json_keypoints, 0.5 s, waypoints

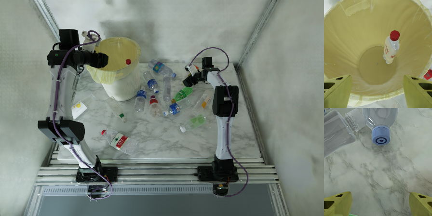R 577 -191 66, 42 57 -71, 79 -61 -3, 61. L 457 266 372, 71 -28 -64, -37 -93 0, 54. Camera -168 -10 963, 51 -2 -86, -1 -100 1
{"right": {"points": [527.2, -259.3, 150.9, 545.5, -166.3, 66.9, 609.3, -216.0, 64.8]}, "left": {"points": [371.5, 300.2, 449.3, 443.1, 231.9, 372.0, 470.7, 300.6, 372.3]}}

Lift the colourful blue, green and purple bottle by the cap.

{"right": {"points": [549.5, -252.4, 149.1, 570.7, -145.9, 83.6, 636.2, -194.2, 77.2]}, "left": {"points": [371.6, 300.3, 449.3, 443.0, 231.8, 371.9, 470.8, 300.7, 372.2]}}
